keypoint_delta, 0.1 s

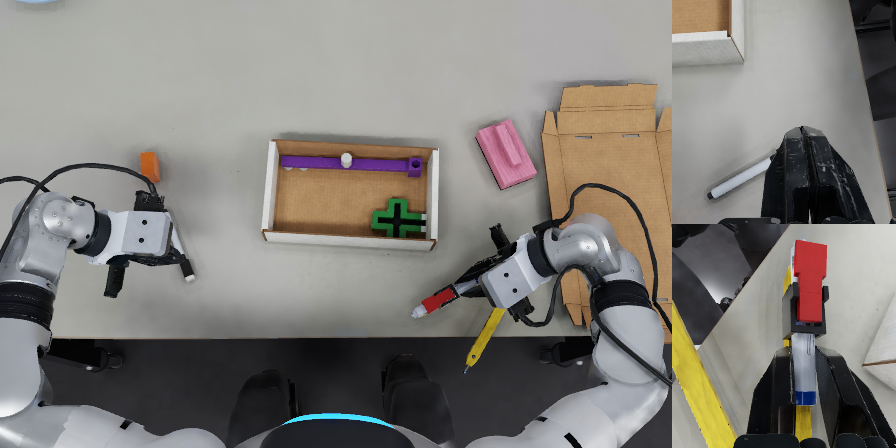R 169 893 179, -69 71 -17, -48 -26 84, 12. L -199 837 203, 61 79 -5, -9 0 -100, 0. Camera 938, 0 96 28, 100 0 0

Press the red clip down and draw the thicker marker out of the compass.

R474498491486496528502503510 L522501503498500497499500497
